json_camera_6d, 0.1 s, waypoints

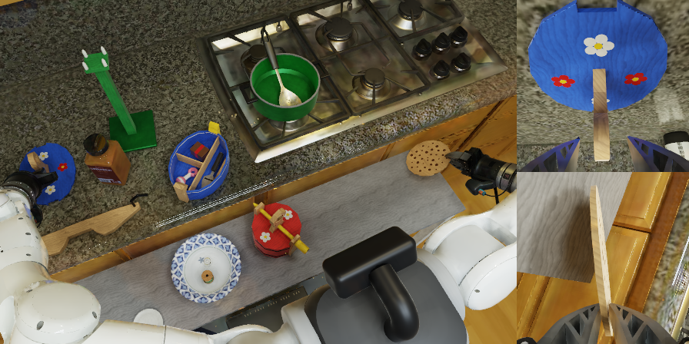R 567 -44 1163, -55 -33 77, -50 -61 -62, 4. L -574 1 999, -29 -29 91, -92 35 -18, 35. Camera 977, 0 -46 -89
{"right": {"position": [0.567, -0.044, 1.163], "rotation": [-0.674, 0.720, -0.167, -0.498, -0.609, -0.617], "gripper": 0.004}, "left": {"position": [-0.574, 0.001, 0.999], "rotation": [0.263, 0.891, 0.369, -0.919, 0.348, -0.185], "gripper": 0.035}}

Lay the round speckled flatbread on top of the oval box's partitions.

{"right": {"position": [0.566, -0.048, 1.146], "rotation": [-0.677, 0.717, -0.165, -0.495, -0.610, -0.619], "gripper": 0.001}, "left": {"position": [-0.573, 0.001, 0.998], "rotation": [0.264, 0.891, 0.369, -0.919, 0.349, -0.185], "gripper": 0.036}}
